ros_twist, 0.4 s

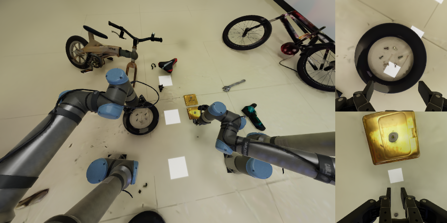R 292 -189 58, -1 -1 -100, -4 -100 1, 23. L 365 276 203, 0 0 -100, 59 -80 0, 88. Camera 105 87 807, 37 -3 -93, -1 -100 3

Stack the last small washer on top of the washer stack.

right_twist: {linear: {x: -0.213, y: -0.001, z: -0.004}, angular: {x: 0.00, y: 0.00, z: 0.06}}
right_gripper: {position: 0.023}
left_twist: {linear: {x: 0.000, y: 0.000, z: 0.000}, angular: {x: 0.00, y: 0.00, z: 0.00}}
left_gripper: {position: 0.088}
